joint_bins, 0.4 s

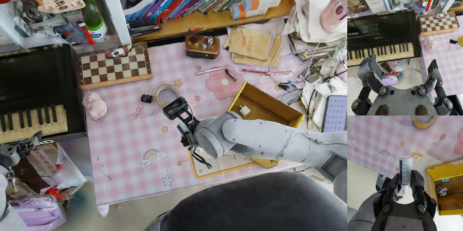R joints -30 -57 19 -113 -33 46 79, 371 -35 162, 26 23 -94, 45 -89 -10, 30. L joints 85 -67 -122 -108 52 -28 -64, 458 458 239, 80 -10 -59, -14 -99 -2, 121. Camera 191 51 1032, 28 -6 -96, -20 -98 0

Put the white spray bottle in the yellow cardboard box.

138 165 123 114 150 113 116 0 128 128 128 128 128 128 128 255
